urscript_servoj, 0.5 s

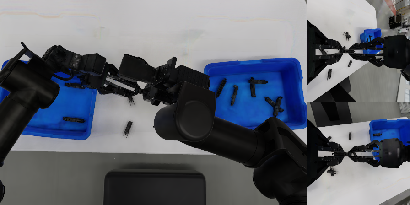R joints -52 -15 63 -105 33 88 86, 435 25 138, 8 32 -94, 97 -26 -1, 13. L joints -45 39 -52 -77 17 2 -76, 446 71 114, -19 -76 -61, -97 25 0, 13. Camera 300 8 851, 14 0 -99, 2 -100 0
servoj([-0.9012, -0.2544, 1.0991, -1.8313, 0.5838, 1.5323, 1.5002]) # right
rq_move(222) # right
servoj([-0.7888, 0.6804, -0.9052, -1.3407, 0.3008, 0.0367, -1.3282]) # left
rq_move(223) # left

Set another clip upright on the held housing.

servoj([-0.8971, -0.2536, 1.0984, -1.8276, 0.5833, 1.5268, 1.4962]) # right
rq_move(171) # right
servoj([-0.7889, 0.6807, -0.9040, -1.3418, 0.3008, 0.0366, -1.3277]) # left
rq_move(255) # left
